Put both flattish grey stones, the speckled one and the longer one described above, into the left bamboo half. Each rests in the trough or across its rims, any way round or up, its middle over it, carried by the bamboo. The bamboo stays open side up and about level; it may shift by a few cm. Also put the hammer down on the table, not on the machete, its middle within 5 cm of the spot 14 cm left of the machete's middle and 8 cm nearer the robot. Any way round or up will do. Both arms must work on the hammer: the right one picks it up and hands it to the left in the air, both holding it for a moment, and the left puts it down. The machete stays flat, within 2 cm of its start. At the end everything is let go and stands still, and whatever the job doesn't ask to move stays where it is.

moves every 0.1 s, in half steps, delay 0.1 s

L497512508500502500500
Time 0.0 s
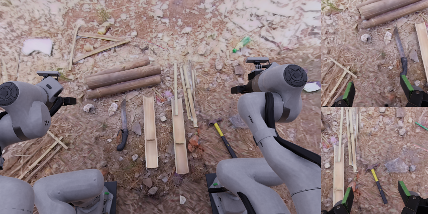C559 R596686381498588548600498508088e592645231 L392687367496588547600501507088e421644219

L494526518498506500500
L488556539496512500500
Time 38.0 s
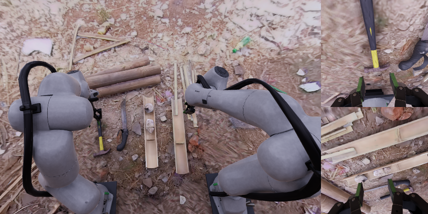C559 R535738389466594506481500402052e589617289 L399766378511591460597499525052e421627319

L498498498
hold
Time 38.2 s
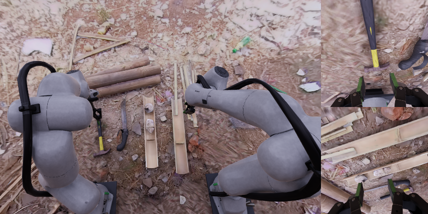C559 R535738389466594506481500402052e589617289 L399766377511591459597500525052e421627318

hold
hold
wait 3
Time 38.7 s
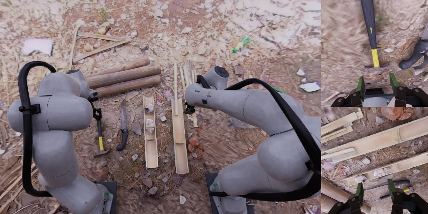C559 R535738389466594506481500402052e589617289 L399766377511591459597500525052e421627318

hold
hold
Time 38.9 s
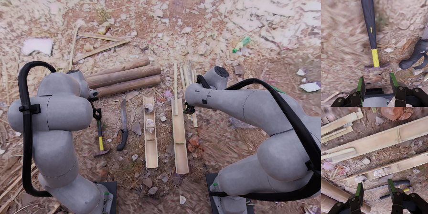C559 R535738389466594506481500402052e589617289 L399766377511591459597500525052e421627318

hold
hold
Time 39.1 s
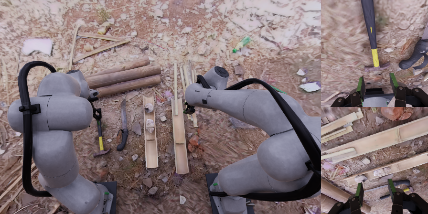C559 R535738389466594506481500402052e589617289 L399766377511591459597500525052e421627318

hold
hold
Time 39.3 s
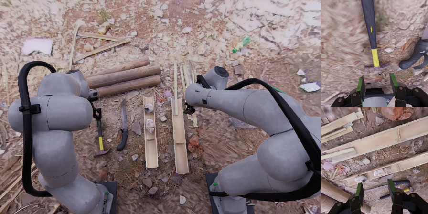C559 R535738389466594506481500402052e589617289 L399766377511591459597500525052e421627318

done
